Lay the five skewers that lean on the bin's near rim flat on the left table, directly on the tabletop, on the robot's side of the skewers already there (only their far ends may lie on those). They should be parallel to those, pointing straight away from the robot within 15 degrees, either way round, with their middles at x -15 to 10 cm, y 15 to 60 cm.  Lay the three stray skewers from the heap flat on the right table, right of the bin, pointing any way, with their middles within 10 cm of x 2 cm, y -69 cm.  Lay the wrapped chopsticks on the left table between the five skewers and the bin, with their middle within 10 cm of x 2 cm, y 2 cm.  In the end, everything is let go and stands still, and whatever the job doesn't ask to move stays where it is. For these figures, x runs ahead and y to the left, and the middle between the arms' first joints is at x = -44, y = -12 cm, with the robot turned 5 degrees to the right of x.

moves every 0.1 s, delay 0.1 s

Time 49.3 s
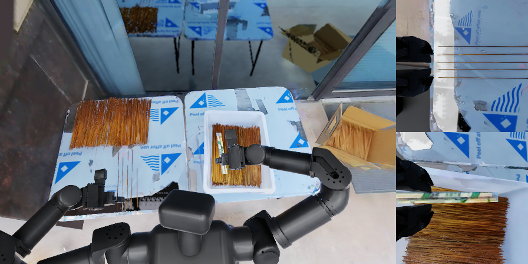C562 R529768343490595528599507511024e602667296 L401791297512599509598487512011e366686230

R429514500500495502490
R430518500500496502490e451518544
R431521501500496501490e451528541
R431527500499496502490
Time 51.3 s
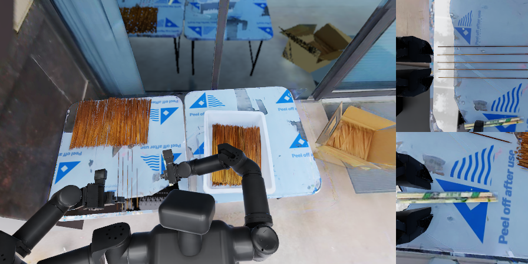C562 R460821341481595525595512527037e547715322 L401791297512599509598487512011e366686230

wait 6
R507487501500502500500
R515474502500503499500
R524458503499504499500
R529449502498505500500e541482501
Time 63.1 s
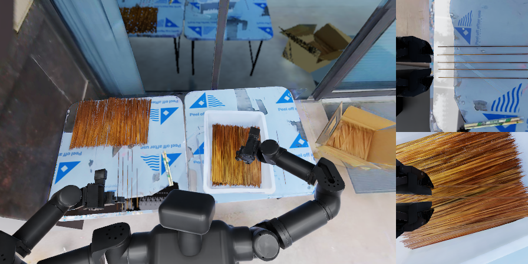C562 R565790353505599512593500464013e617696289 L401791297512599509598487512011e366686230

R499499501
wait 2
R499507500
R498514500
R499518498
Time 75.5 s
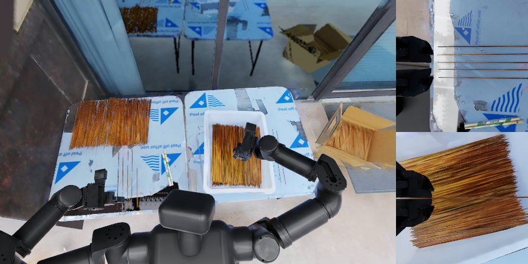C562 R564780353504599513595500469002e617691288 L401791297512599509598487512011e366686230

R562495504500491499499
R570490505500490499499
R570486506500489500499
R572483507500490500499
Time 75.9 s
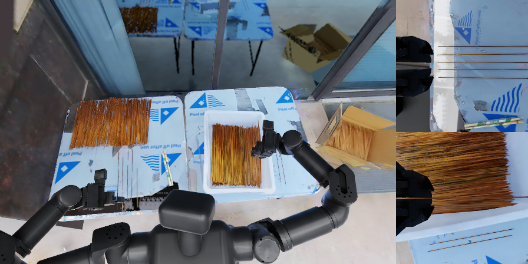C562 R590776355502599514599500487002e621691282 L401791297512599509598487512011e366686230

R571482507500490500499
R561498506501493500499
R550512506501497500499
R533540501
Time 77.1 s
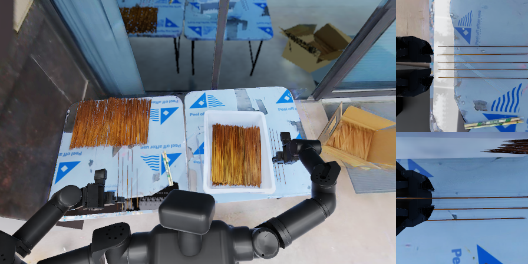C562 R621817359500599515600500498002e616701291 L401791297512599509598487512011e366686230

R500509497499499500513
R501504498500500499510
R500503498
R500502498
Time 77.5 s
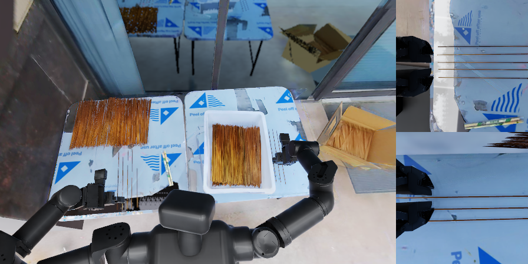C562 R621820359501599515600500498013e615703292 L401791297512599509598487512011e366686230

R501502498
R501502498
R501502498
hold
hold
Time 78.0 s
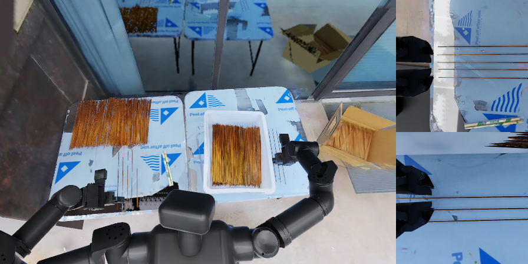C562 R621820358501599514600500498013e616702290 L401791297512599509598487512011e366686230

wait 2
R505489496
R510477492
R516463490
R518455488
R519453488
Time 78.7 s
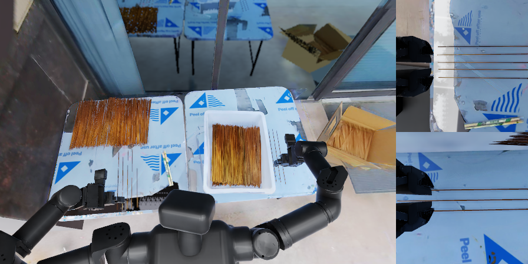C562 R629808352502599513600499498013e620698283 L401791297512599509598487512011e366686230

R517455489
R512464493
R509472496
R503484500
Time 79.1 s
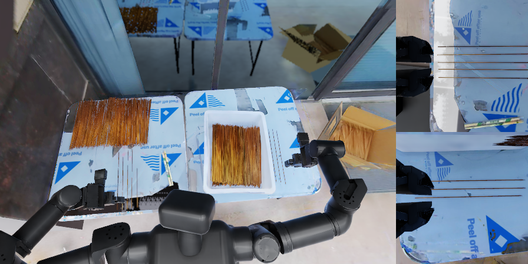C562 R635796347501599513600499498013e624695275 L401791297512599509598487512011e366686230

R500493502
R498498502
R499498502
R499498502
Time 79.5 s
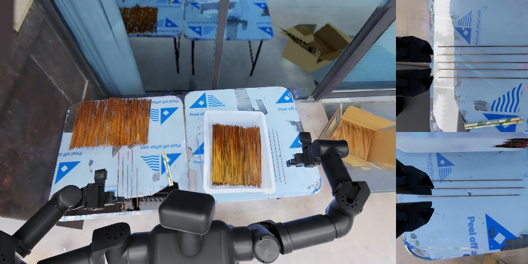C562 R635793347501599514600499498013e624695274 L401791297512599509598487512011e366686230

R499498502
R499498502
R499499501
hold
hold
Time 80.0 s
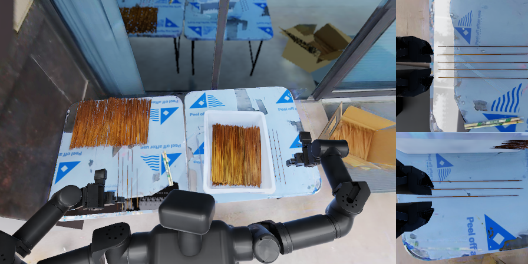C562 R635793347501599514600500498013e624695274 L401791297512599509598487512011e366686230

hold
hold
hold
hold
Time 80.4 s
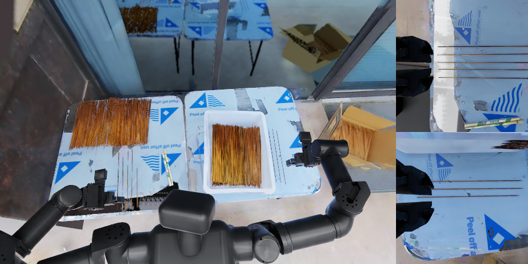C562 R635793347501599514600500498013e624695274 L401791297512599509598487512011e366686230

hold
hold
hold
hold
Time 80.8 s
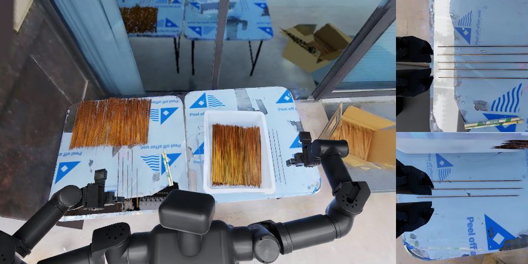C562 R635793347501599514600500498013e624695274 L401791297512599509598487512011e366686230

hold
hold
hold
hold
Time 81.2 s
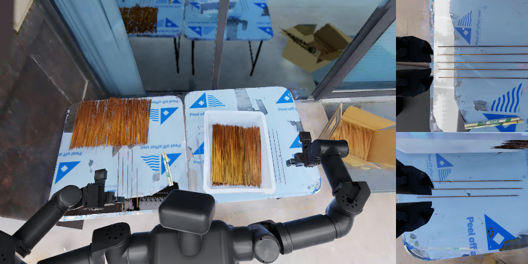C562 R635793347501599514600500498013e624695274 L401791297512599509598487512011e366686230

done
